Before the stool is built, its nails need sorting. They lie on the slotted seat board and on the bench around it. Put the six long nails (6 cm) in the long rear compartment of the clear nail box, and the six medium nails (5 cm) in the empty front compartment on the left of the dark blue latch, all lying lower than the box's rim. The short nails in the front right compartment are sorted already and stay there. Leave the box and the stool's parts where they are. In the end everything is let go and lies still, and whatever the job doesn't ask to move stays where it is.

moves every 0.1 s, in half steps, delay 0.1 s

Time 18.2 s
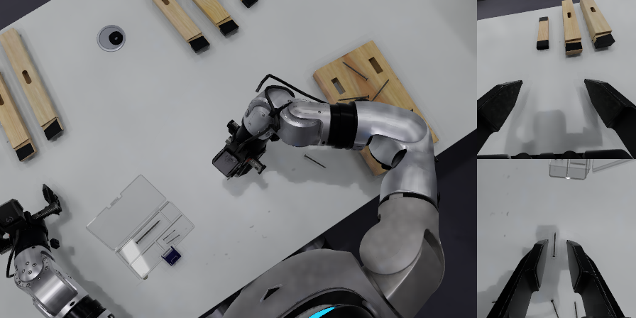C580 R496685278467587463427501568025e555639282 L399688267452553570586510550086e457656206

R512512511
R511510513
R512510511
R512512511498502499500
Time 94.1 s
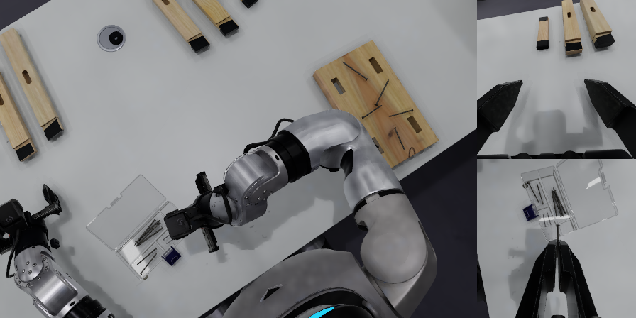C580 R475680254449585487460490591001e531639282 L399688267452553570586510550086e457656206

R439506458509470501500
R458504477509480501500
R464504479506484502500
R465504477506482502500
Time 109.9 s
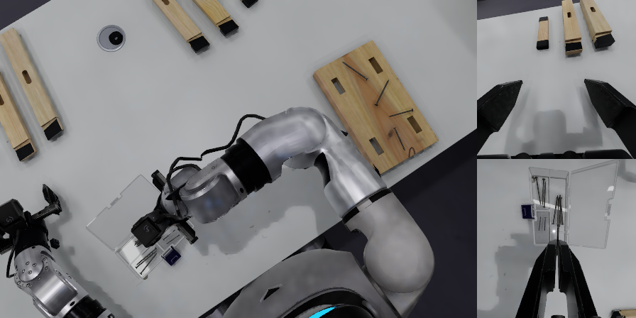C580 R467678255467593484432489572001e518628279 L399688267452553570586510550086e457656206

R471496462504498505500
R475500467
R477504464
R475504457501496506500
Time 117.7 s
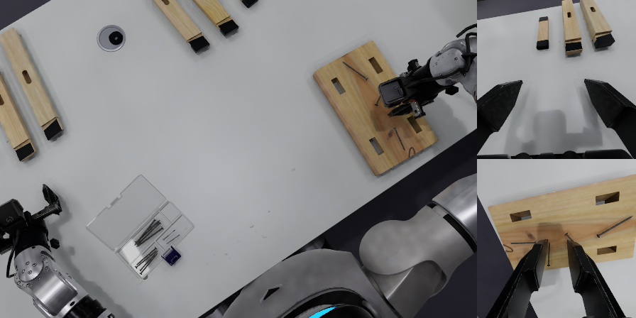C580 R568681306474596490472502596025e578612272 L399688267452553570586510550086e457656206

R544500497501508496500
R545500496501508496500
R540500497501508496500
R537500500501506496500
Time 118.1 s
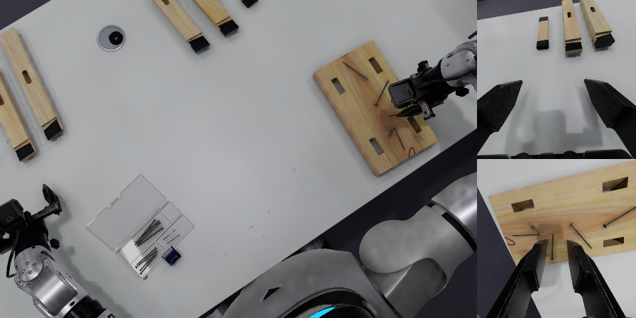C580 R572682305473596491473502596025e578613272 L399688267452553570586510550086e457656206

R537500500499506494500
R538498498500506493500
R538498498502508494500
R534498497502506494500
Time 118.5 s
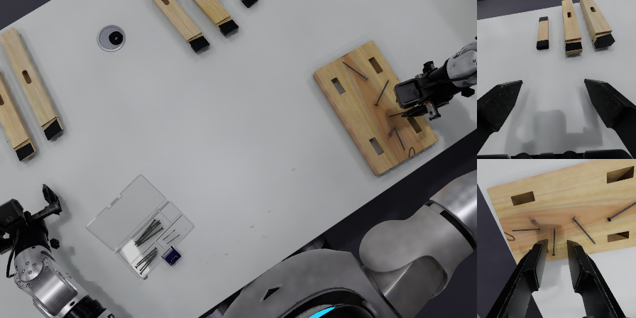C580 R575682305473596490474503596025e578614273 L399688267452553570586510550086e457656206

R530496500502506494500
R523496499499506494500
R523496499499506494500
R523496499500506493500
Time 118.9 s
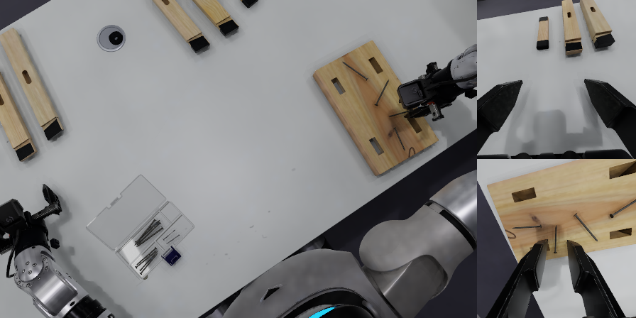C580 R576683305473596491474502597025e578614272 L399688267452553570586510550086e457656206

R523496499502506494500
R520498497501504496500
R512498497
R506498502
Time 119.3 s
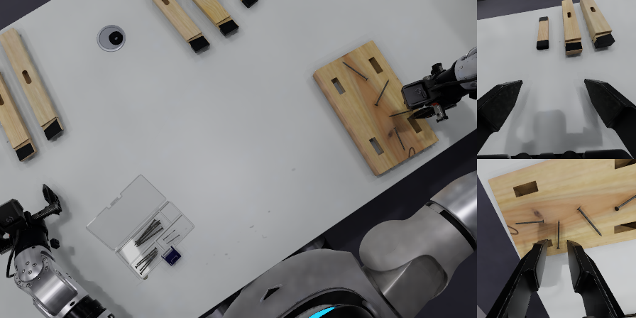C580 R578682304475596491476503597025e579614272 L399688267452553570586510550086e457656206

hold
hold
hold
hold
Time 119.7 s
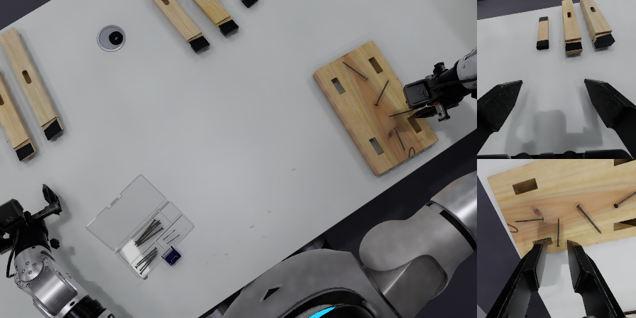C580 R579682305475597492477503597025e579614272 L399688267452553570586510550086e457656206

R494512498498498499494
R491524496498496499494
R494528495498496499491
R495526496500498500493
R501522498
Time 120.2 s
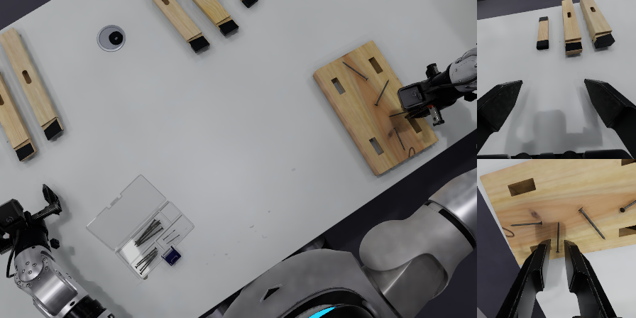C580 R577685304475596491475503597016e578616273 L399688267452553570586510550086e457656206

R503520500
R501512498498498499495
R500508500498500499495
R498508499498500499493
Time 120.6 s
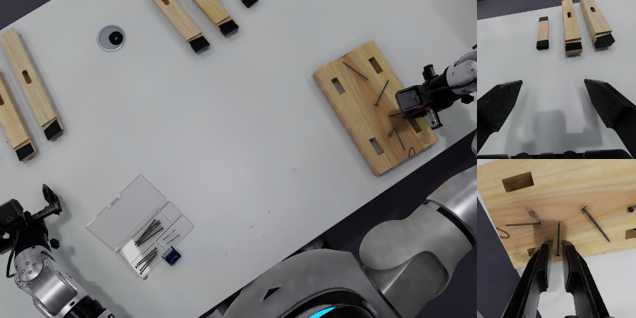C580 R578687304475596491474503597010e578617273 L399688267452553570586510550086e457656206

R498508499500500500495
R497508498500500500495
R497508498
R498508496
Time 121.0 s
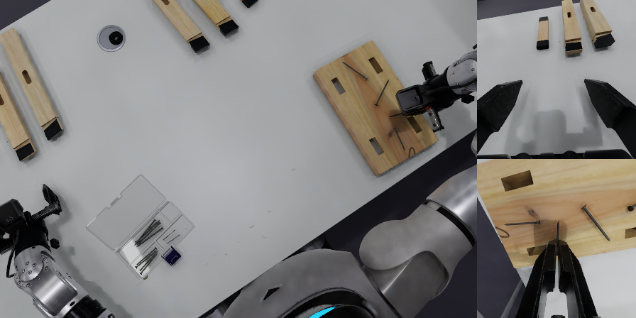C580 R578687305475597491474502597001e578617273 L399688267452553570586510550086e457656206

R497508498
R497506498
R486466485497500500504
R477426474
R477442471
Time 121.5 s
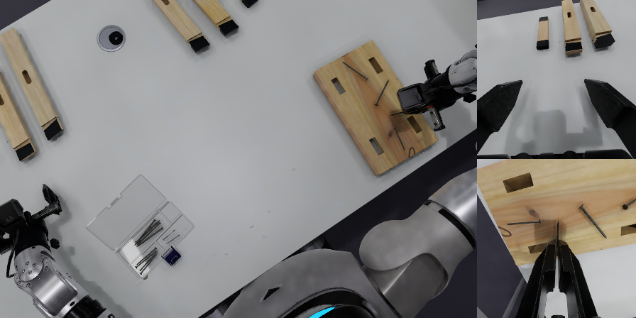C580 R577684304476597493476501597001e578615272 L399688267452553570586510550086e457656206

R482480480
R489502492
R496498499
R498496503
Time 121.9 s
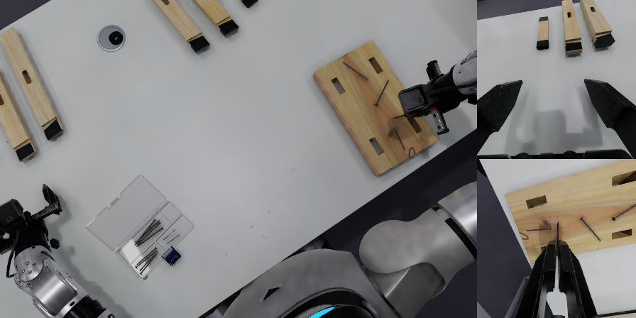C580 R575679301476597491476503597001e580608269 L399688267452553570586510550086e457656206

R496496502
R499496502
R499498502
hold
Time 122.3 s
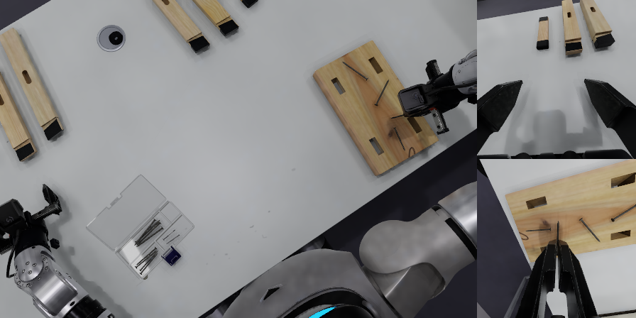C580 R575679301476597491475503597001e580608269 L399688267452553570586510550086e457656206

hold
R469496505502496501500
R443494508502494501500
R422496505502492501500
R420498504502492501500
R419496503500492503500
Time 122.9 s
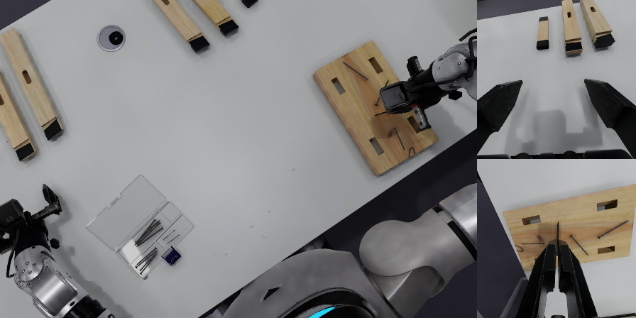C580 R565677303475596491471502596001e579607269 L399688267452553570586510550086e457656206

R416496503500492503500
R412498498500492503500
R414496497502492501500
R415496495500490503500
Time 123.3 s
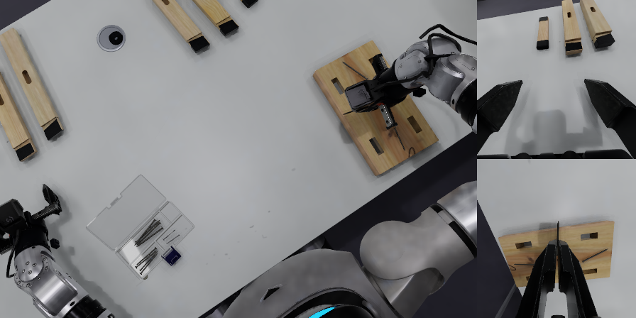C580 R551677303474596490467501595001e578608271 L399688267452553570586510550086e457656206

R413496494502490504500
R414494492502490504500
R414494489505490504500
R413494487505490504500
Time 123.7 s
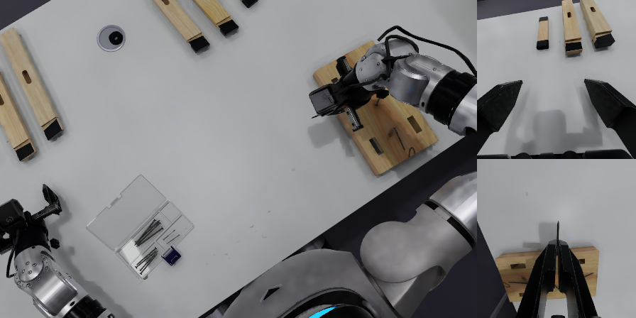C580 R537676302473596489462500593001e575610275 L399688267452553570586510550086e457656206

R415494485505490504500
R415494480502490504500
R416492479504490505500
R416492473504490505500
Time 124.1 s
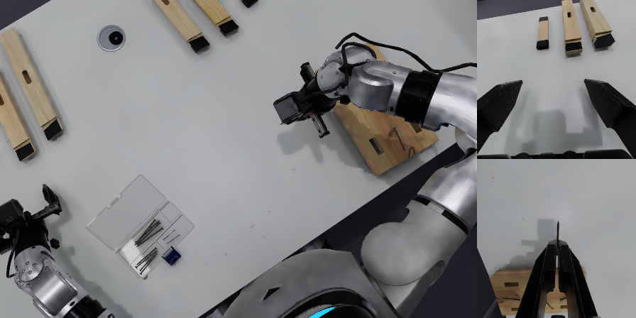C580 R523676299472595489457498590001e569614280 L399688267452553570586510550086e457656206

R416492469504490505500e456528527
R419492466504490505500e454528526
R419490468505490506500
R420488467507490507500
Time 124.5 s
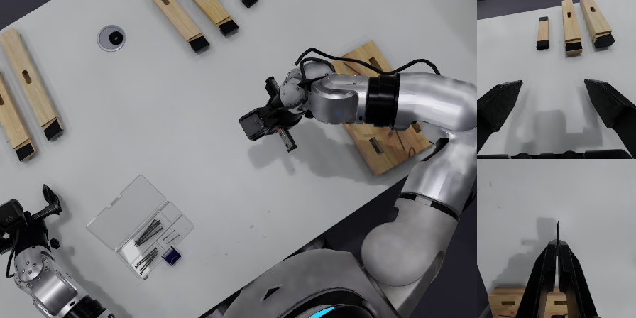C580 R509677293471595487452498588001e561618285 L399688267452553570586510550086e457656206

R422490461505490506500
R426492456504490505500
R427492454505490506500
R429492451504490508500
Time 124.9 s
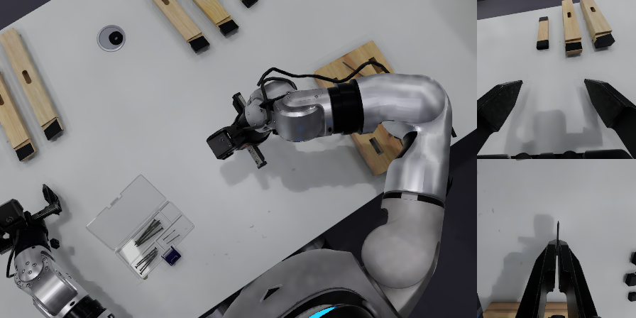C580 R496677286470594487447495585001e551621288 L399688267452553570586510550086e457656206

R430492449504490508500
R431492445505490506500
R434492445505490506500
R438492445505492506500
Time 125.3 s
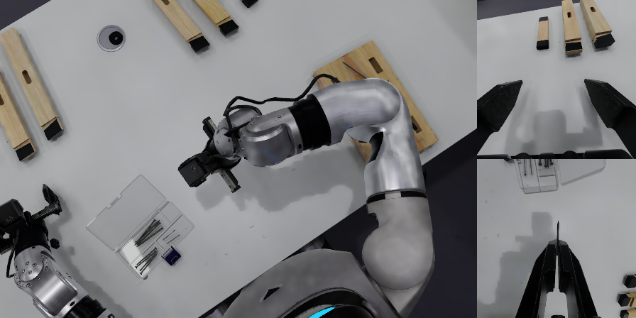C580 R485677276469594486442493581001e539625287 L399688267452553570586510550086e457656206

R440492444504492508500
R442492440504492508500
R443490439504490508500
R444490437505490506500
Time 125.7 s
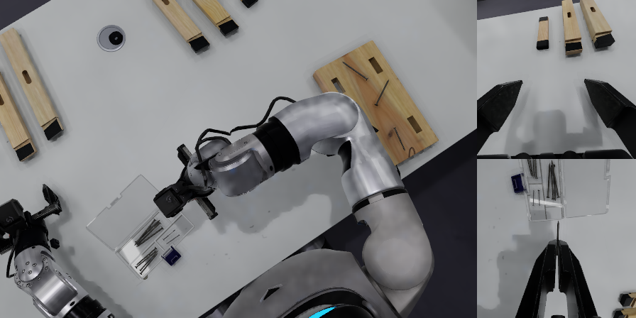C580 R475678265467593485438491578001e528629284 L399688267452553570586510550086e457656206

R445492436505492506500
R449494434503492507500
R452496433503492507500
R466492458503494507500
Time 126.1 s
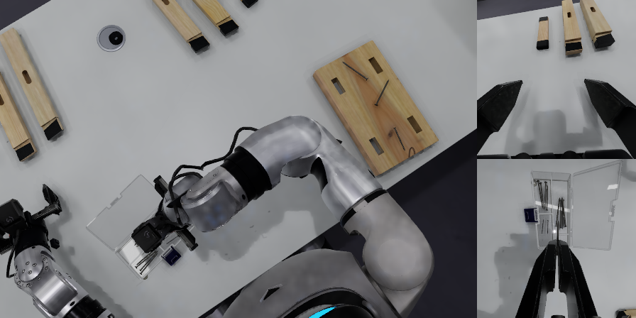C580 R467679253467593484434489575001e517632277 L399688267452553570586510550086e457656206

R470496463505496506500
R470498463504494508500
R469500455503492507500e470492470
R477498471503494507500e480488483
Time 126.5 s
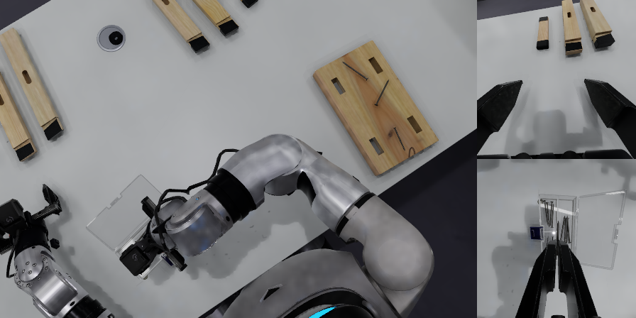C580 R462680247466593485433487573001e512633272 L399688267452553570586510550086e457656206

R487504471500494503500
R488508469500494503500
R487508471502494504500
R489508475501494506500
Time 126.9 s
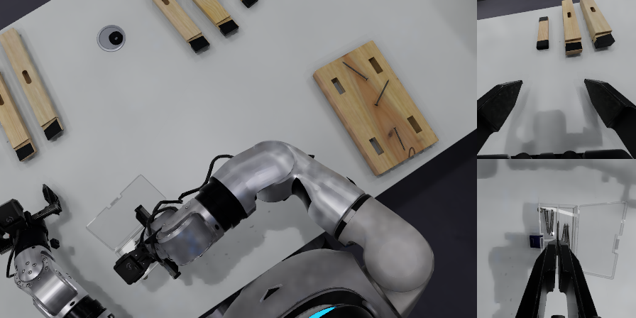C580 R460682243465593485432486572001e509633270 L399688267452553570586510550086e457656206

R489506477501494506500
R488504479502494504500e490494490
R488504479502494504500e488492489
R492504474500494503500
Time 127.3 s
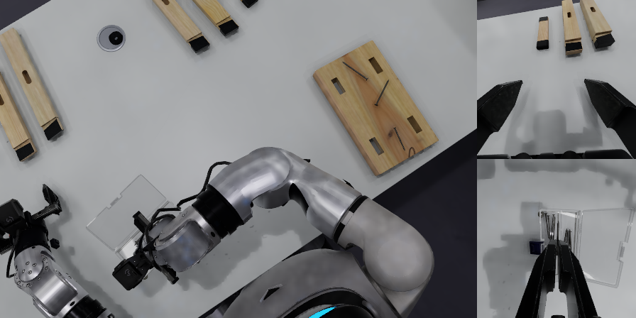C580 R459684242465592486432485572001e508634268 L399688267452553570586510550086e457656206

R494500478499494504500
R495496484499494504500
R496494485498494503500
R498494486500494503500
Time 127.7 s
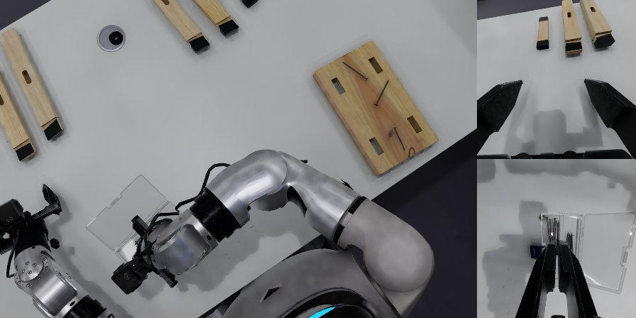C580 R458685240464592486432485572001e508634267 L399688267452553570586510550086e457656206

R499494484500494503500
R498494486500494503500
R498494486
R499496492
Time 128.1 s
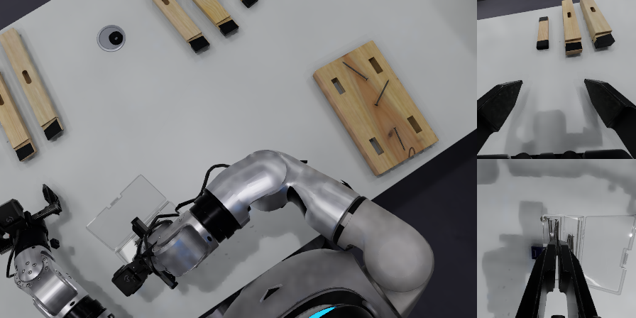C580 R458685239464592485431484571001e508634267 L399688267452553570586510550086e457656206

R499496494
R500498497
hold
hold
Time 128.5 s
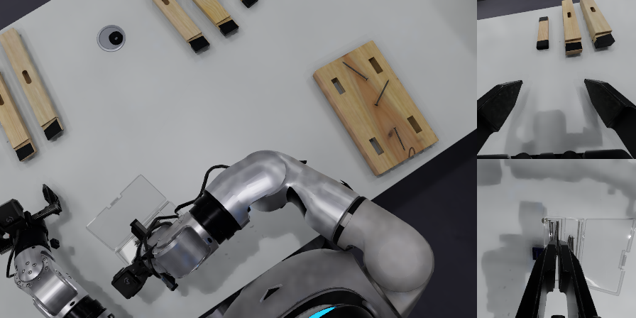C580 R458684239464592485430484570001e507634267 L399688267452553570586510550086e457656206

hold
R498508499
R498518496
R498526499
R498528503
R498520503
R499514504
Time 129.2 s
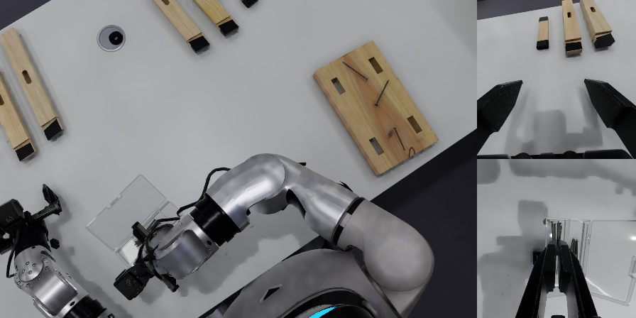C580 R458688238464592484430484570001e508635266 L399688267452553570586510550086e457656206

R500508503500502500514
R499504504500502500508
R502476504
R505448506
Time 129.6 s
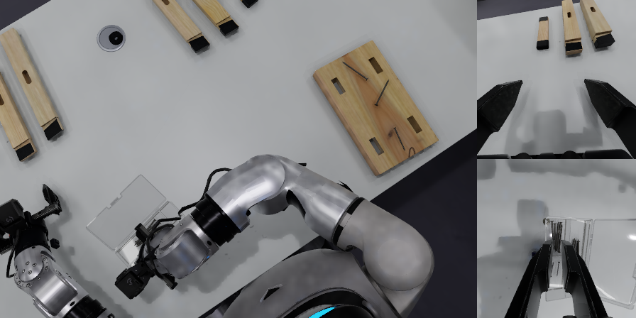C580 R458688238464592485430484570009e508635266 L399688267452553570586510550086e457656206

R530450517498494499500
R552470530498486496500
R569488535498480496518
R572496527498476496518
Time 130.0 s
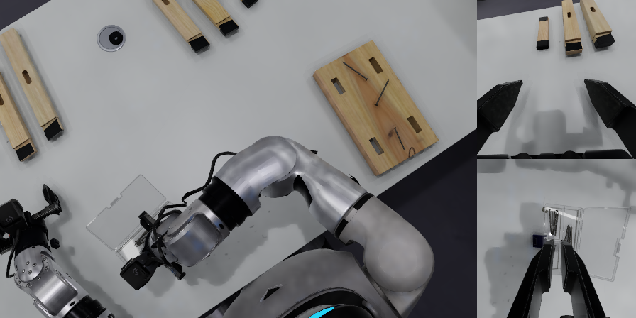C580 R463681244465592484428484567012e512631272 L399688267452553570586510550086e457656206

R572498523495476496510
R571500525495476496500
R570498526497476498500
R567498527498476499500
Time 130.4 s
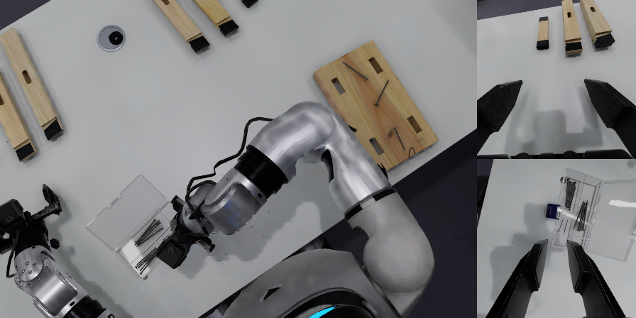C580 R476681250470593478420487558025e523627282 L399688267452553570586510550086e457656206

R567498527500476497500
R568498529500476497500
R569500531498476496500
R570500529497476498500
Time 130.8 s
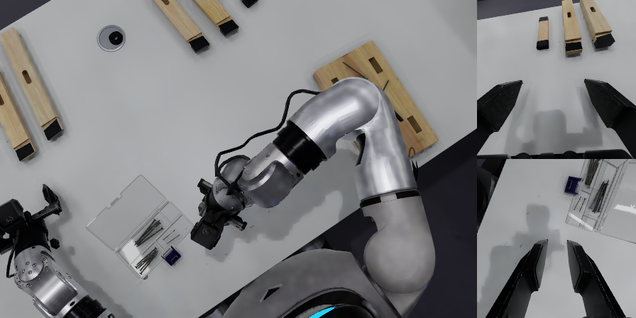C580 R489680257474593475413489548025e536621287 L399688267452553570586510550086e457656206

R570500529497474498500
R570500529498474499500
R572504527498474496500
R574504527498476496500
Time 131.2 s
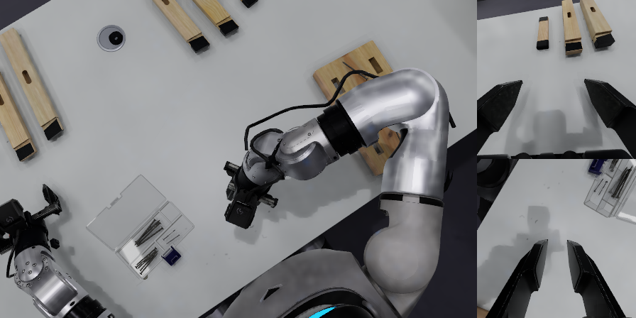C580 R501679263479593471408490537026e550616288 L399688267452553570586510550086e457656206

R574504531498476496500
R574504534499478494500
R575506532499476494500
R578506532499478494500
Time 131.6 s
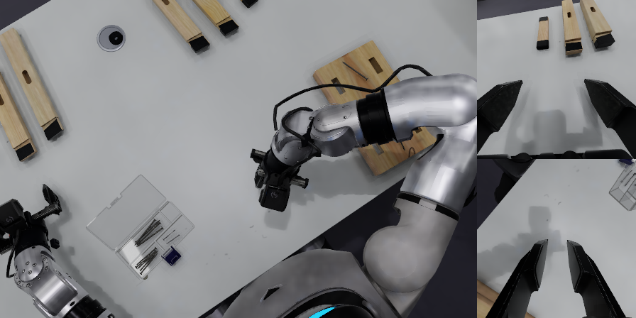C580 R513679269484593467403492524026e561613284 L399688267452553570586510550086e457656206

R580506533498478496500
R580504533496478495500
R581504532496478495500
R581504532497480493500
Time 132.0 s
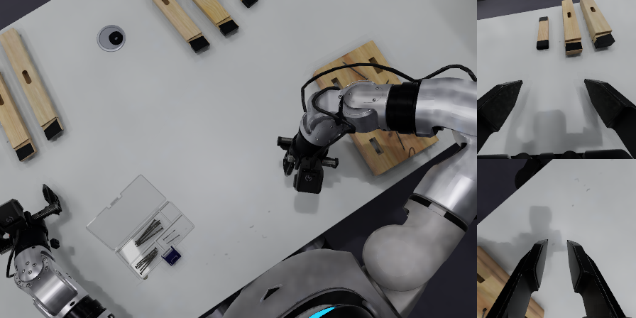C580 R526679275490593465401494510026e568612281 L399688267452553570586510550086e457656206

R583506533499482494500
R583506533499482494500
R585504532497482493500
R584504531497482493500
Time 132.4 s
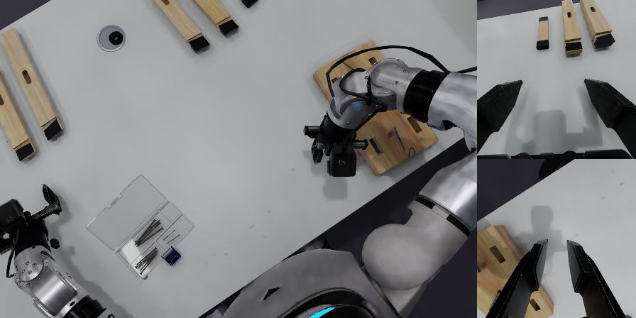C580 R539680281498593464400496497026e571611279 L399688267452553570586510550086e457656206

R586504531497482493500
R588504529497482493500
R586502531499482494500
R586502531499482494500
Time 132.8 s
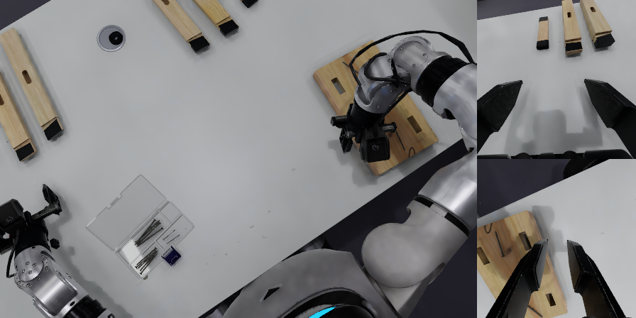C580 R552681286504593463401498484026e571613279 L399688267452553570586510550086e457656206

R585500530499484494500
R576500525500488493500
R565496523502490494500
R547496517502496494500
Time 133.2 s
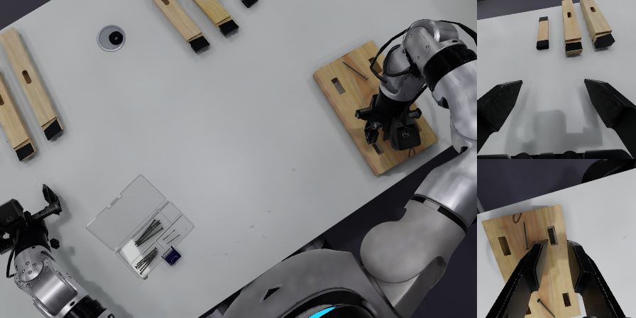C580 R563681290508593463404497473026e570616280 L399688267452553570586510550086e457656206

R546500511501496491500
R542504503499498492500
R544504505499496492500
R537502507500498493500
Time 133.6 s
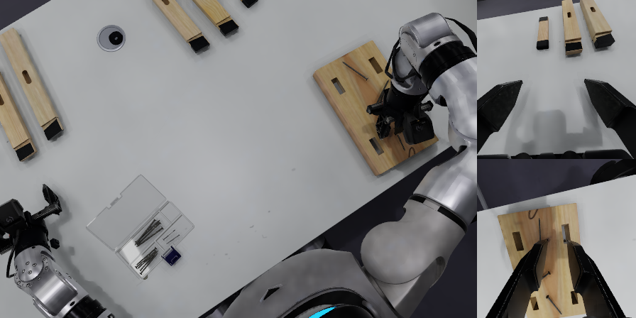C580 R568681293510593464405498469026e569616281 L399688267452553570586510550086e457656206

R535502506500498493500
R534502505500500493500
R534502505499498494500e493488503
R533502502499498494500e492486504
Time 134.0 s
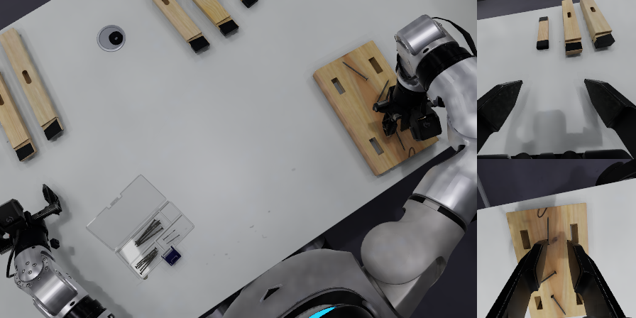C580 R571681294511593465406498466026e569616281 L399688267452553570586510550086e457656206

R534504497499502492500
R531506488497504490500
R520502492497506493500
R518500496499504494500
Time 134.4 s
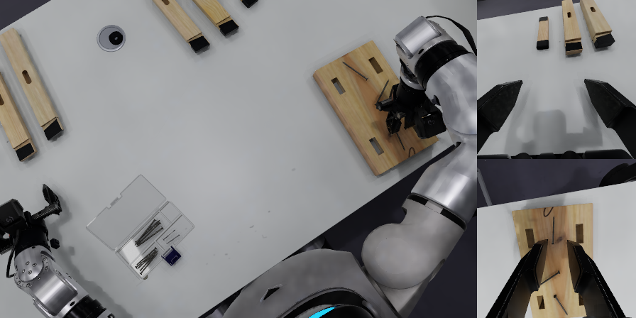C580 R572681295513593465407499463026e568614281 L399688267452553570586510550086e457656206

R518500496499504494500
R520500497499504494500
R516500499
R511500498
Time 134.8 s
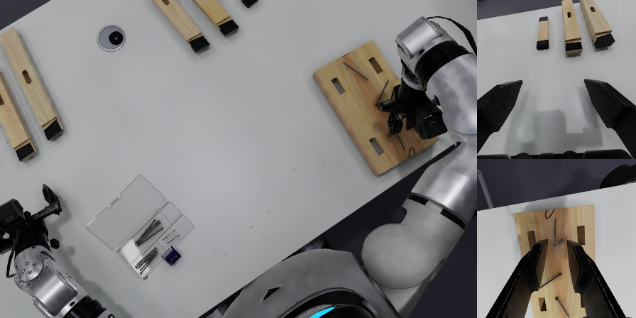C580 R574681294514592464407500464026e568614281 L399688267452553570586510550086e457656206

R506500499
hold
hold
hold
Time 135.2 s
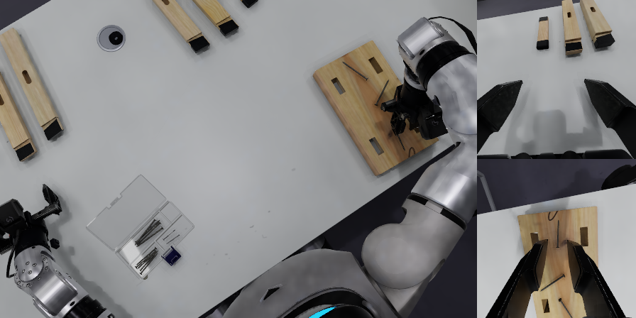C580 R575681294515592464406501465026e568614281 L399688267452553570586510550086e457656206

hold
R505514489500500500494
R511528478500498500494
R500530483501498506490
R490524497503498507493
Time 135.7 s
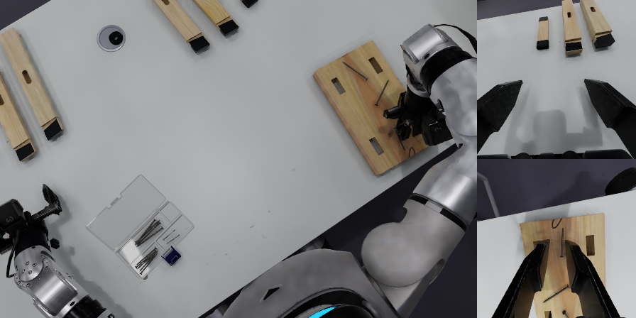C580 R577684292516591463406503465019e569615281 L399688267452553570586510550086e457656206

R489516505
R490512503
R493506503502500501495
R494504501502500501495
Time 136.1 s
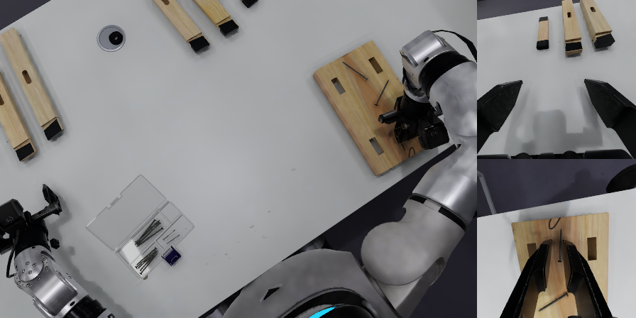C580 R577687291515592464407502464013e569616281 L399688267452553570586510550086e457656206

R493502503500500503494
R494502501500500503495
R494502501500500503495
R494502501
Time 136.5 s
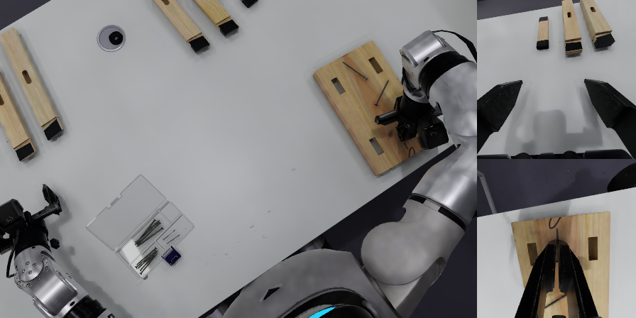C580 R577687292516592464407502464001e569616280 L399688267452553570586510550086e457656206

R494500501
R494500501
R494500501
R484464495499500502504
R473428490
R482438487
R496472485
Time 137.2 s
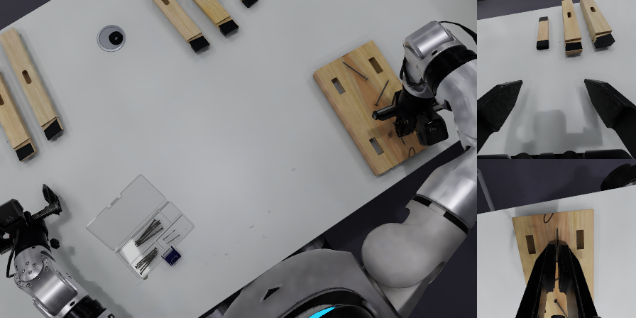C580 R573681292514593466407501464001e570613279 L399688267452553570586510550086e457656206

R501494491
R502496497
R502496497
R501496498
